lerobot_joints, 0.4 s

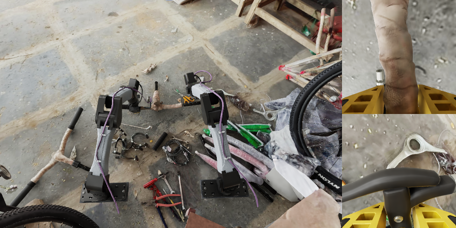R joints 12 152 112 -29 36 14, 564 -249 123, 41 -51 -75, -27 -86 44, 22. L joints -11 158 117 -38 2 79, 523 170 53, 18 -6 -98, -98 -2 -18, 29. Camera -130 -30 1123, 49 -1 -87, -3 -100 -1
{"right_j1.pos": 11.8, "right_j2.pos": 151.9, "right_j3.pos": 112.2, "right_j4.pos": -28.7, "right_j5.pos": 35.9, "right_j6.pos": 14.4, "right_grip.pos": 23, "left_j1.pos": -10.5, "left_j2.pos": 157.6, "left_j3.pos": 116.7, "left_j4.pos": -38.4, "left_j5.pos": 1.5, "left_j6.pos": 78.9, "left_grip.pos": 31}

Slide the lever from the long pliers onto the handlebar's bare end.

{"right_j1.pos": 12.3, "right_j2.pos": 153.8, "right_j3.pos": 111.6, "right_j4.pos": -28.2, "right_j5.pos": 35.9, "right_j6.pos": 15.5, "right_grip.pos": 0, "left_j1.pos": -10.5, "left_j2.pos": 157.6, "left_j3.pos": 116.7, "left_j4.pos": -38.4, "left_j5.pos": 1.5, "left_j6.pos": 78.9, "left_grip.pos": 0}
